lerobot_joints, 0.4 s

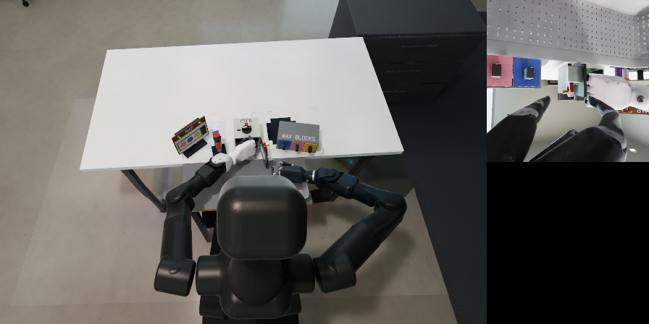R joints -54 -57 78 -5 -99 5 -30, 450 -125 100, 82 37 -45, -41 91 0, 48, tips 0 86 170, 0 151 180, -12 94 122, -29 102 125, -46 106 121. L joints -55 15 -61 41 112 3 21, 607 -1 42, 93 1 -37, -1 -100 -5, 36, tips -2 102 158, -3 162 162, 11 110 106, 31 106 108, 49 108 108. Camera -92 20 1174, 46 0 -89, -2 -100 -1
{"right_j1.pos": -54.4, "right_j2.pos": -57.1, "right_j3.pos": 77.8, "right_j4.pos": -5.1, "right_j5.pos": -98.6, "right_j6.pos": 5.2, "right_j7.pos": -29.9, "right_grip.pos": 52, "right_thumb_x.pos": 0.4, "right_thumb_y.pos": 86.3, "right_thumb_z.pos": 169.6, "right_index_x.pos": 0.1, "right_index_y.pos": 150.8, "right_index_z.pos": 180.1, "right_middle_x.pos": -12.2, "right_middle_y.pos": 94.0, "right_middle_z.pos": 122.2, "right_ring_x.pos": -29.1, "right_ring_y.pos": 101.9, "right_ring_z.pos": 125.0, "right_little_x.pos": -45.5, "right_little_y.pos": 105.6, "right_little_z.pos": 120.7, "left_j1.pos": -55.5, "left_j2.pos": 14.8, "left_j3.pos": -60.8, "left_j4.pos": 41.4, "left_j5.pos": 111.5, "left_j6.pos": 2.5, "left_j7.pos": 20.9, "left_grip.pos": 40, "left_thumb_x.pos": -2.4, "left_thumb_y.pos": 102.1, "left_thumb_z.pos": 158.3, "left_index_x.pos": -2.6, "left_index_y.pos": 161.7, "left_index_z.pos": 162.0, "left_middle_x.pos": 11.3, "left_middle_y.pos": 109.7, "left_middle_z.pos": 106.2, "left_ring_x.pos": 30.7, "left_ring_y.pos": 106.0, "left_ring_z.pos": 108.0, "left_little_x.pos": 49.2, "left_little_y.pos": 108.3, "left_little_z.pos": 107.8}

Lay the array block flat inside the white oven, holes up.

{"right_j1.pos": -54.4, "right_j2.pos": -57.1, "right_j3.pos": 77.8, "right_j4.pos": -5.1, "right_j5.pos": -98.6, "right_j6.pos": 5.2, "right_j7.pos": -29.9, "right_grip.pos": 48, "right_thumb_x.pos": 0.4, "right_thumb_y.pos": 86.1, "right_thumb_z.pos": 169.7, "right_index_x.pos": 0.1, "right_index_y.pos": 151.1, "right_index_z.pos": 180.1, "right_middle_x.pos": -12.2, "right_middle_y.pos": 94.0, "right_middle_z.pos": 122.1, "right_ring_x.pos": -29.0, "right_ring_y.pos": 101.9, "right_ring_z.pos": 124.9, "right_little_x.pos": -45.5, "right_little_y.pos": 105.6, "right_little_z.pos": 120.7, "left_j1.pos": -55.5, "left_j2.pos": 14.5, "left_j3.pos": -61.0, "left_j4.pos": 42.3, "left_j5.pos": 111.8, "left_j6.pos": 2.8, "left_j7.pos": 21.2, "left_grip.pos": 45, "left_thumb_x.pos": -2.4, "left_thumb_y.pos": 102.1, "left_thumb_z.pos": 158.3, "left_index_x.pos": -2.6, "left_index_y.pos": 161.5, "left_index_z.pos": 162.0, "left_middle_x.pos": 11.3, "left_middle_y.pos": 109.8, "left_middle_z.pos": 106.1, "left_ring_x.pos": 30.7, "left_ring_y.pos": 106.0, "left_ring_z.pos": 108.0, "left_little_x.pos": 49.2, "left_little_y.pos": 108.3, "left_little_z.pos": 107.8}
